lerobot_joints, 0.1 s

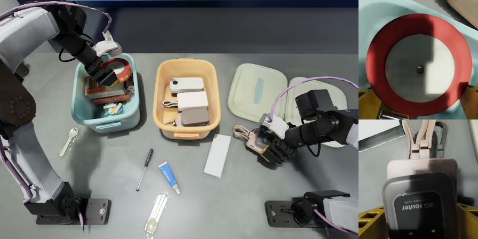R joints 5 70 35 -44 -16 -47, 204 -276 60, 15 29 -94, 81 -58 -5, 72. L joints -1 120 108 -68 17 50, 440 286 142, 16 -29 -94, -80 -60 5, 94. Camera -8 23 608, 49 1 -87, 1 -100 0
{"right_j1.pos": 4.9, "right_j2.pos": 70.2, "right_j3.pos": 35.0, "right_j4.pos": -44.0, "right_j5.pos": -16.4, "right_j6.pos": -47.2, "right_grip.pos": 77, "left_j1.pos": -0.7, "left_j2.pos": 119.6, "left_j3.pos": 107.6, "left_j4.pos": -68.5, "left_j5.pos": 16.9, "left_j6.pos": 50.4, "left_grip.pos": 99}

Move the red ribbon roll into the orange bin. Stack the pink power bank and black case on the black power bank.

{"right_j1.pos": 5.3, "right_j2.pos": 71.8, "right_j3.pos": 34.3, "right_j4.pos": -39.5, "right_j5.pos": -14.5, "right_j6.pos": -46.0, "right_grip.pos": 33, "left_j1.pos": 0.7, "left_j2.pos": 116.0, "left_j3.pos": 111.1, "left_j4.pos": -72.7, "left_j5.pos": 15.4, "left_j6.pos": 51.2, "left_grip.pos": 82}
